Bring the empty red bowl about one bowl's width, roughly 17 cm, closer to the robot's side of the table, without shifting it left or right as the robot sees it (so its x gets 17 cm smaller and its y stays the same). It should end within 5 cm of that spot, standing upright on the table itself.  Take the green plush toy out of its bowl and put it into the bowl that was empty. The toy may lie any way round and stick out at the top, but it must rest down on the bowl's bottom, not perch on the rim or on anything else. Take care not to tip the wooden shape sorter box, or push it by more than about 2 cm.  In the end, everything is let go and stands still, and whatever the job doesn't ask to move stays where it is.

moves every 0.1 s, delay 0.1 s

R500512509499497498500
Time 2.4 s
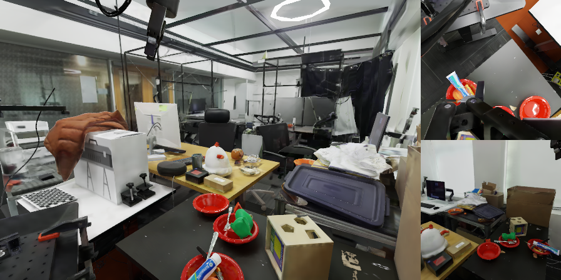C512 R461479379467595500475491596088e384414313

R501524518499493496500
R501535526499490494500
R501529519498491495500
R502531518498490494494
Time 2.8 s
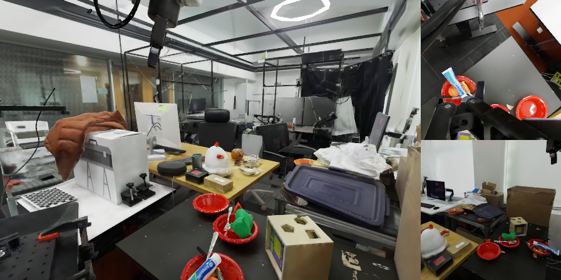C512 R460485385470595498470492595088e385414314

R504532519498489493494
R505536522498488492500
R504527517498490494500
R504529518498490494500
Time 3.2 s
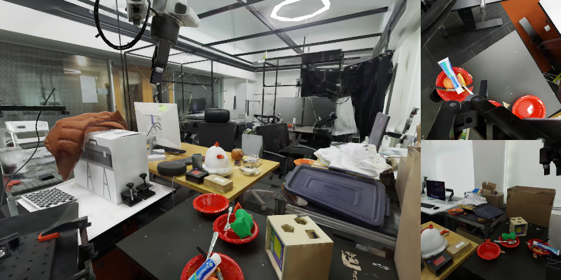C512 R460494392475597494461496592082e387414317

R505531520499489493500
R505535523498488492500
R504527517498490494500
R503529518498490494495
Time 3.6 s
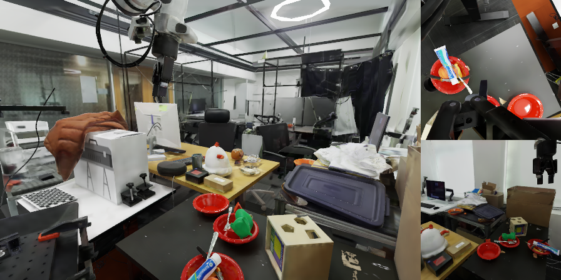C512 R460504398481598491453499588082e390414320

R505530520499489493495
R505535524499487492500
R504527518499490494500
R504529519498490494500
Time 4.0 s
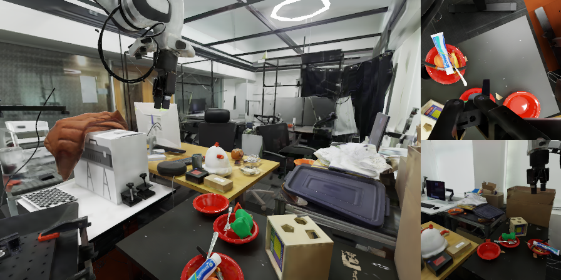C512 R460513405488599488445503583076e393415324

R505530521498489493500
R505535525498488492500
R503527520498491494500
R503529521498491494494
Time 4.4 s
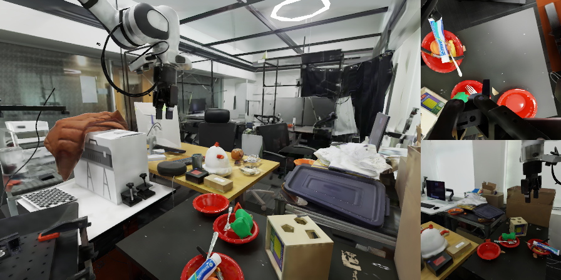C512 R461522411494599486437508577076e396416329

R505530523499491493494
R506534527499490492500
R504526521499493494500
R503528522498493494500
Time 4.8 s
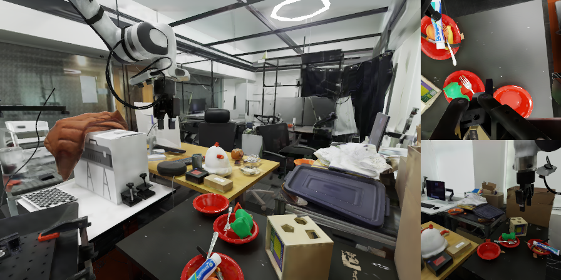C512 R461531417501599484430512570070e401418334

R504530525498492493500
R505533530498490492500
R504525526499493494500
R505527527499493494495
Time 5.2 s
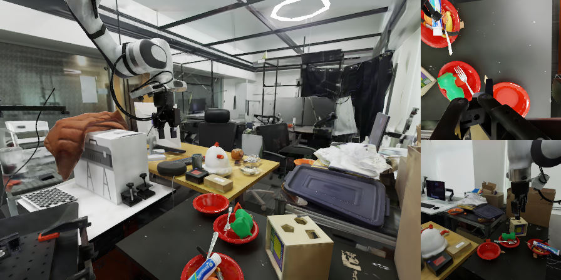C512 R461541423508598483424517563070e405420340

R507529529499492493495
R507533532499491492500
R505526527500494494500
R505528528499493494500
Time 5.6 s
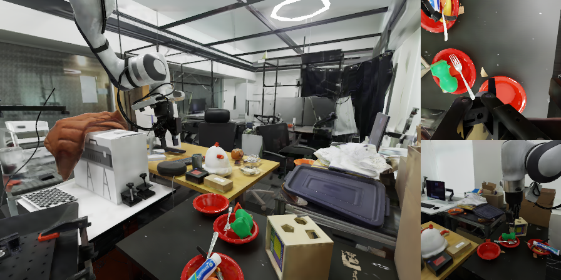C512 R461549430515597483420522556065e409424346

R507530530499492494500
R507534533499491492500
R507527527500493494500
R507529528500493494494
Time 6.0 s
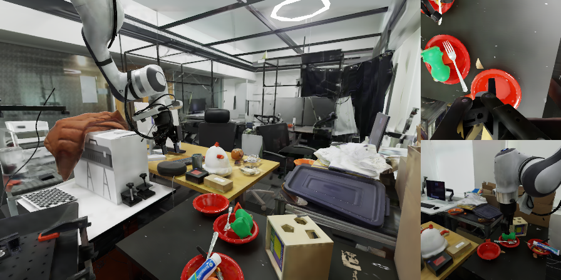C512 R461558437521596483416527548065e412429354

R508530529500492493494
R509534533499491492500
R507527527499494493500
R507529529500493493500
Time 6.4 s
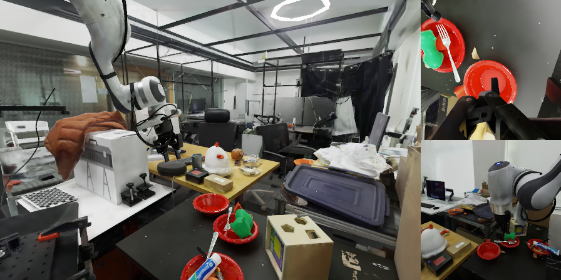C512 R461568443527595484414532540059e415435361

R508530531500492492500
R509534534500490492500
R508527527500493493500
R507529529500493493495
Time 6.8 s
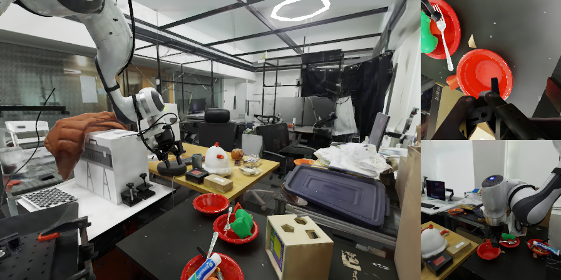C512 R461577450534593486412537531059e416443368

R508531531500492492495
R508535535500490492500
R507527528500493493500
R510531527500493494500
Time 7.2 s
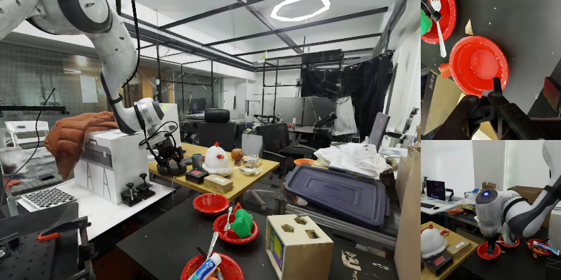C512 R461586457540591488412542523054e416451375

R514534526501493493500
R516536526501492493500
R513530522501494494500
R514527517501497495500
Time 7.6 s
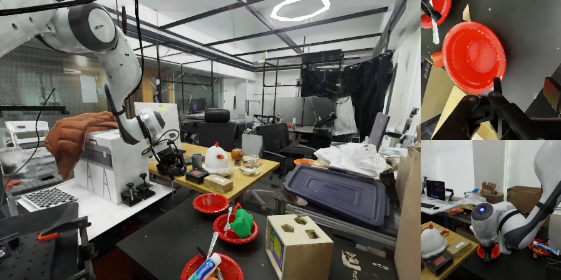C512 R463595462544589490412546516054e416459380

R515522513502499496500
R516519510502499497500
R516517508502499497500
R514514507502499498500
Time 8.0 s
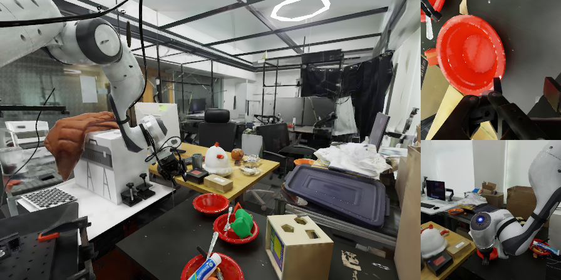C512 R465603463546588490413547514054e417466383

R512512507
R511510507
R510509507
R510509506
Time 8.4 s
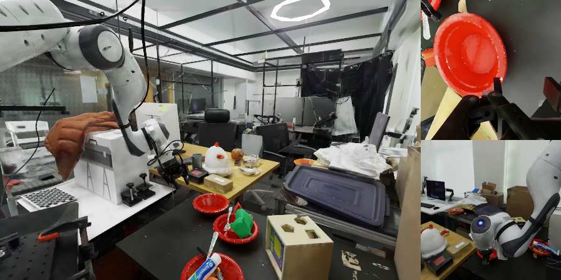C512 R468606463546588490413547514054e417470384

R510509506
R509506506
R508504506
R507502505
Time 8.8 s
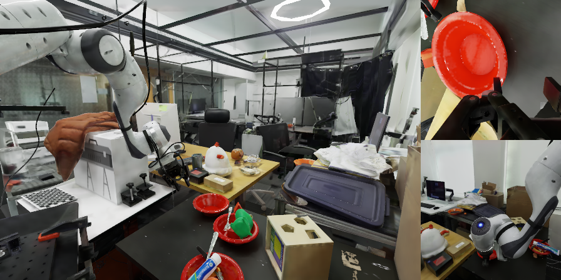C512 R469609464546588490413547514054e418472385

R507500505
R506500505
R506500505
R505501504
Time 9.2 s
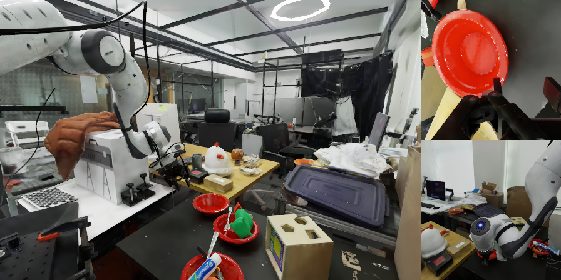C512 R469609464547588491413548514054e418472385

R503501502
R501501501
hold
hold
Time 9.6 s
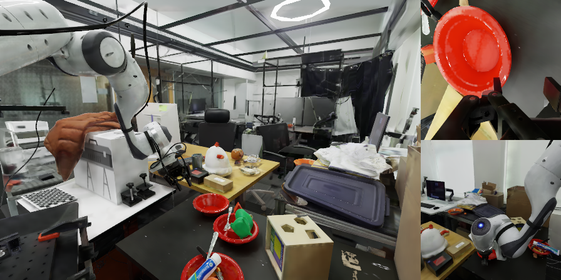C512 R470609465547588492413548514054e418473385

hold
hold
R508512497
R516524494
R515523495
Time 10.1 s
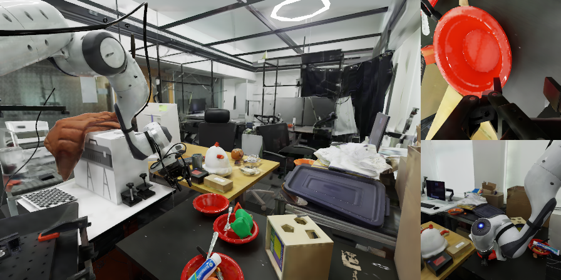C512 R471610465548588492414548514054e419474385

R517528496
R516527498
R515526500
R511519501
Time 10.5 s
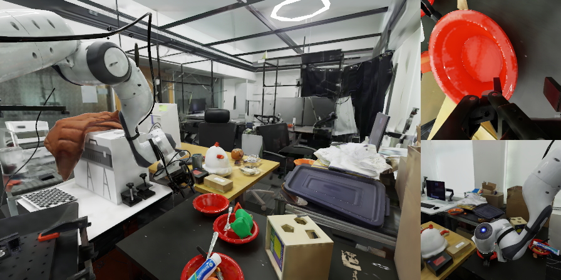C512 R476618462547588492414548515054e421480386

R510516502
R509514503
R509512502
R508512502
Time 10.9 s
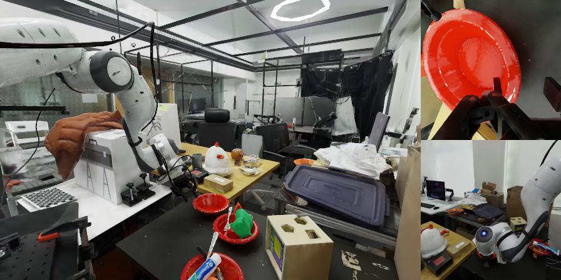C512 R478623462548588492414548516054e422485386

R508511501
R507510501
R507510501
R507509501
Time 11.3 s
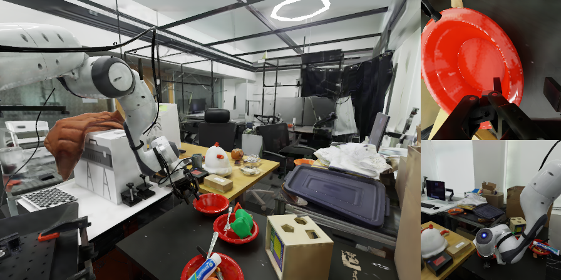C512 R480626462548587492414548516054e423488386

R506507501
R504505501
R503502501
R502501501
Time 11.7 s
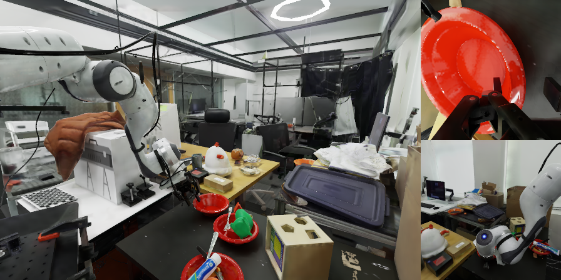C512 R481628462548587492414548517054e423490386

R502500501
hold
hold
hold
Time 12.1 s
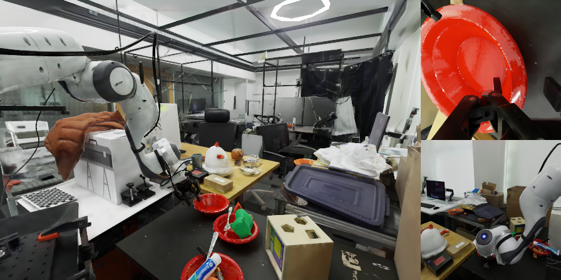C512 R482628462548587492414549515054e423491386

hold
hold
hold
hold
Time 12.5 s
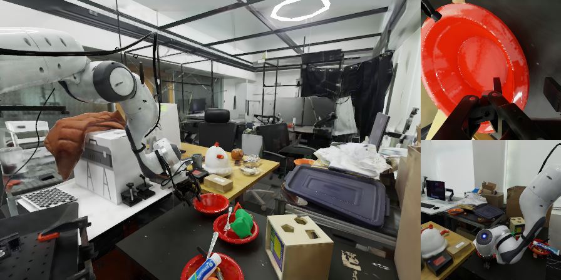C512 R482628462548587492414549514054e423491386

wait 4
R499500500500501500460
R499500500500501500460
R499500500500500500460
R499500500500500500460
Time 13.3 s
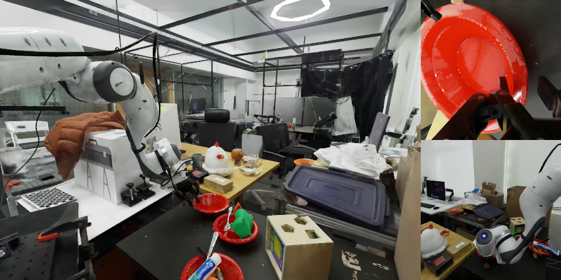C512 R482628462547588492414548514036e423491386

R500500499500500500469
R500500499500500500479
R500500499499500500483
R500500499499500500483
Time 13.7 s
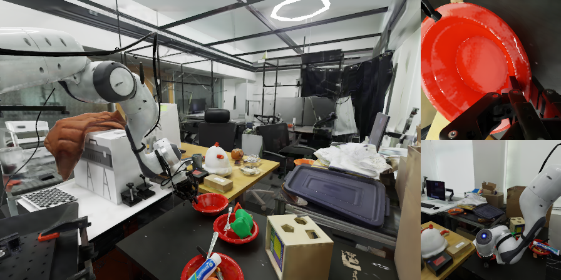C512 R482628462547588492413548514017e423491386

R500500499499500500483
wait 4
R497490499
R494480499
R483478489
R472476478
R464476468
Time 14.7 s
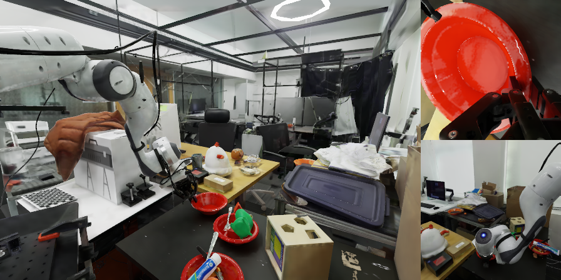C512 R480627463547588492413547514017e423489386

R471479472
R470480470
R469483467502501498486
R464486463503501498487
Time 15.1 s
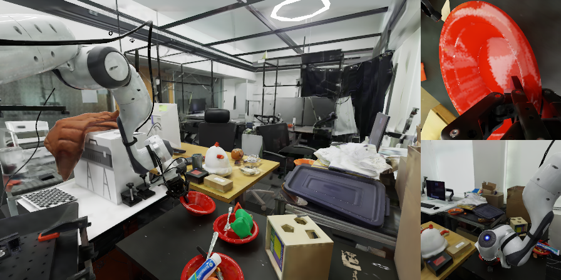C512 R470624457546588490413547513013e419481387

R473486470503501498487
R471485470503501498490
R469485469503501499490
R466485467
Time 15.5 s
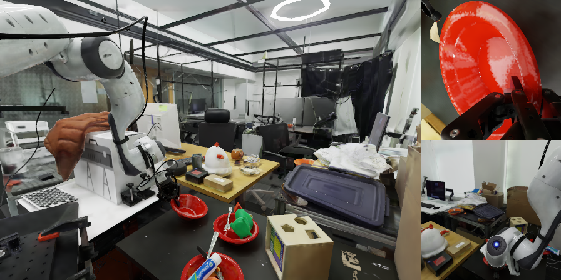C512 R461625450546588490413547513013e415475387

R473485472
R476488474
R480490477503500498490
R482492479503500498490
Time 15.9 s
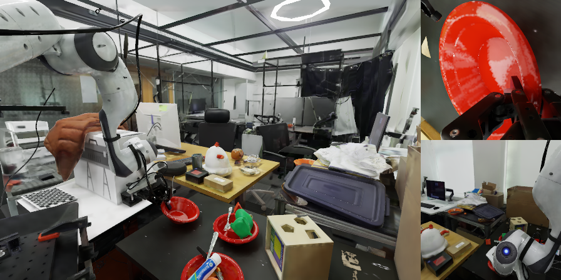C512 R452625443546588490413547513013e411470387

R484492482503501499490
R487492485
R492495489
R496498491
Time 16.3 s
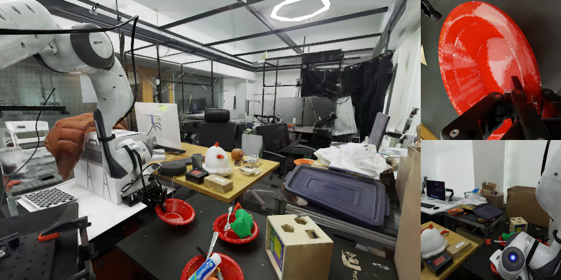C512 R448625440547588490413548513013e408469388

R497500492
R497503493
R497506493
R497508493
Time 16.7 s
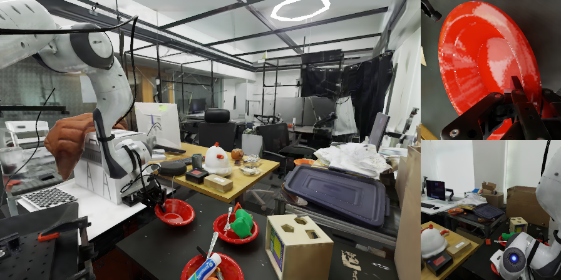C512 R448625439547588490413548513013e408469388

R498509493
R498509493
R498508493
R498508493
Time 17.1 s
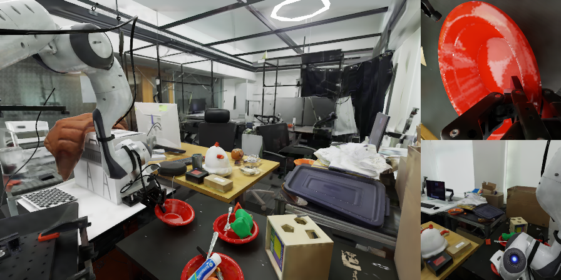C512 R447625439547588490413548513013e407469388

R498508493
R498508493
R498508493
R498508493
R498508493
R503508492501500494490
R507508491500500488490
R511510491500501486490
R512510494500501486490
R513508498501500488490
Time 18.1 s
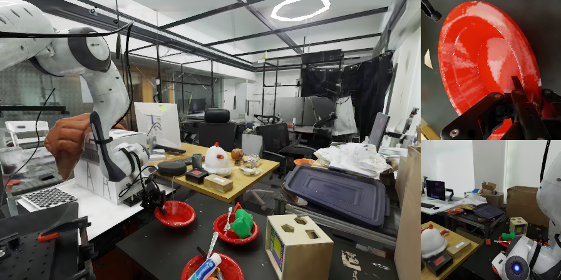C512 R449627437554583489417555512013e404471390

R515506499501500489490
R514504500502500492490
R513504500502500493490
R512505500502500493490
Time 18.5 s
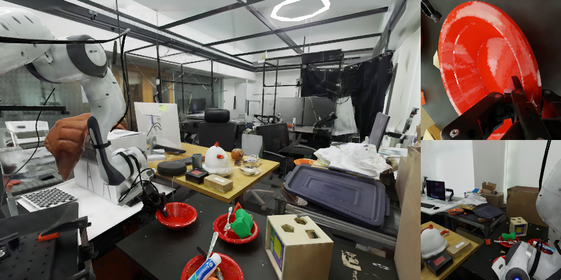C512 R451629436561579487422562511013e400475392

R509505500502500493490
R507504501503500495490
R505503501503500496490
R505502501503499497490
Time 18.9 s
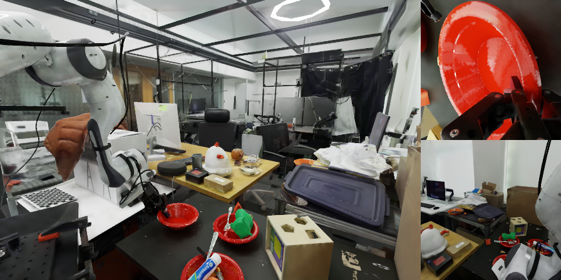C512 R452630436563576486425565511013e399477392

R505501501503499498490
R504501501503499498490
R503501501503500498490
hold
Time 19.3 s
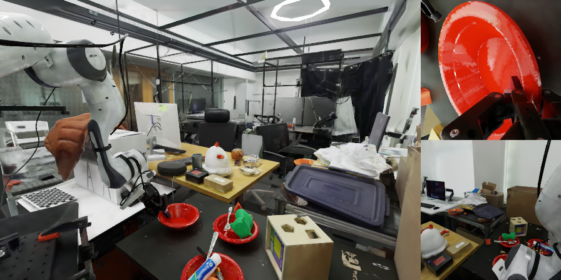C512 R453630436565575488426566511013e399478392

hold
hold
hold
hold
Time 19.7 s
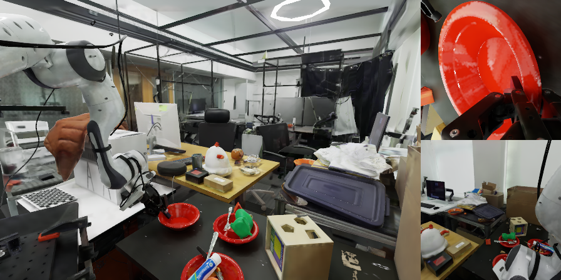C512 R454631436566574489427567512013e398478393

hold
hold
hold
R499499500500500501527
R499499500500500501527
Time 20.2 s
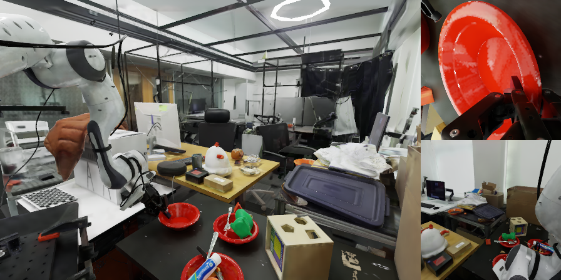C512 R454631437566574489427567512013e398478393

R499499499500500501526
R501498498499500500517
R501498498499500500508
R501498498
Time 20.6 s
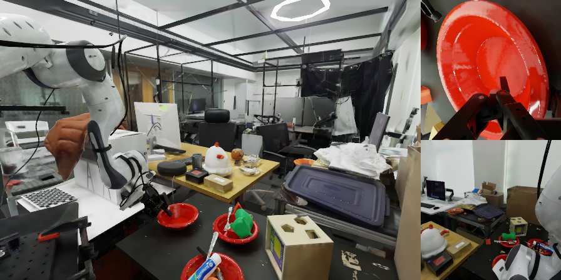C512 R453631437565575489426566513040e398478393

R501498498
R501498498
R501498498
R501498498
R500498498
R500498499
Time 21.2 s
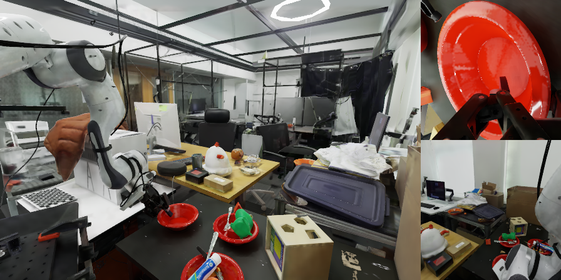C512 R454631437565575489426566513040e398478393

R490488501
R480478502
R468465504
R461454504
R483448496500502504509
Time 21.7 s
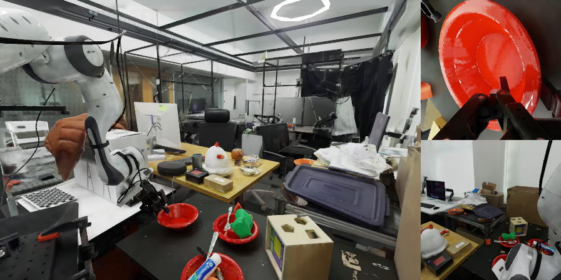C512 R449626439565576490425565512040e398473391

R508447487501504509509
R530455480501505512513
R539464478502505515506
R540472479503505515500
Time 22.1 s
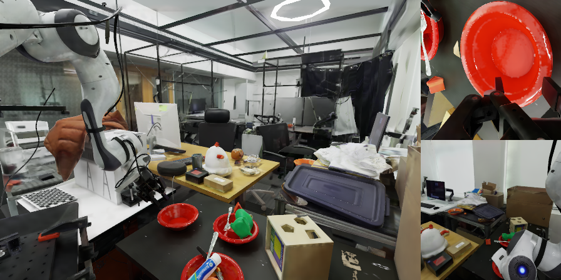C512 R451612438560579490422561513053e400461386

R536476482503504515505
R532478485503504514505
R529479488504503514500
R530481490504503514505
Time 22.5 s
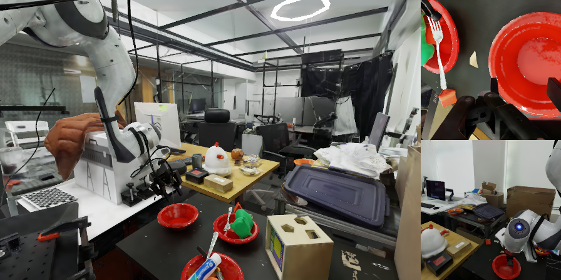C512 R465604432549587490415550518060e412452378

R532483490504503514505
R534484490504503514500
R536488491504503513500
R538491492504502512500
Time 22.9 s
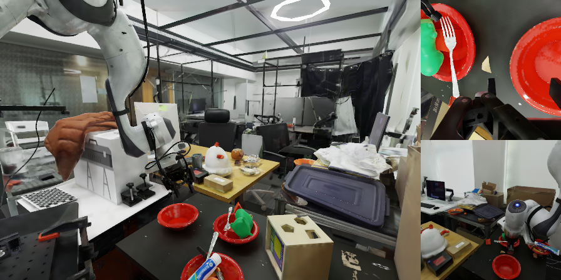C512 R477599428538592491410539521065e423449369

R540494494504502511500
R541498496504502510500
R543501496504503510500
R544504497504503510500
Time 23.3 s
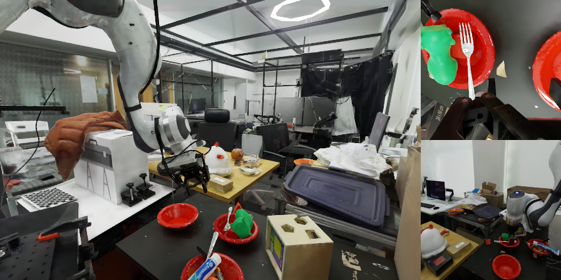C512 R490595423528596493407529523065e432448360

R545508497503503510506
R546510497503503510506
R546512498503503511505
R546512498503503511500
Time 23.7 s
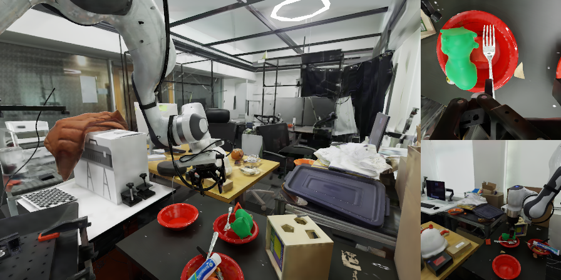C512 R504593418520598496405520525071e441451353

R547512499503503511500
R545512500503503510500
R533513504503503508500
R528513505503503508500
